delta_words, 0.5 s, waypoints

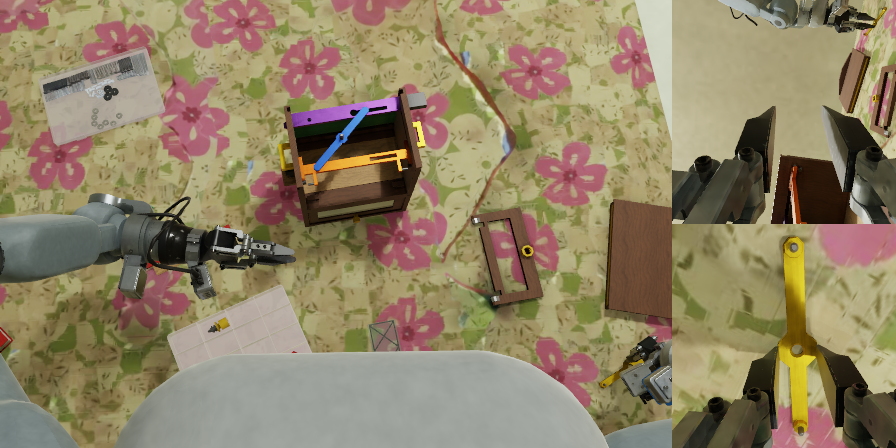R 545 1188 43, 0 100 -1, -51 1 86, 26. L -74 938 198, 99 -2 -11, 1 99 -15, 29. Camera 1200, 0 97 26, 100 0 0

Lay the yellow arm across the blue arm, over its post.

R left 1 up 20 away 1 tipaway 1 close 26 L right 22 near 3 tipaway 0 open 1
